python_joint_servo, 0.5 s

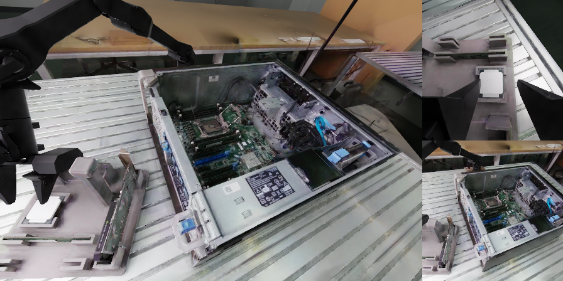R joints -19 148 133 -44 -20 -21, 599 -145 54, 56 17 -81, 16 -98 -9, 53. Camera 678 157 398, -66 2 -75, -13 98 14
arm.servo_j([-0.335, 2.584, 2.319, -0.769, -0.352, -0.373])
arm.gripper.move(0.053)

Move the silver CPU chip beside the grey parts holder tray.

arm.servo_j([-0.323, 2.602, 2.325, -0.762, -0.342, -0.367])
arm.gripper.move(0.059)
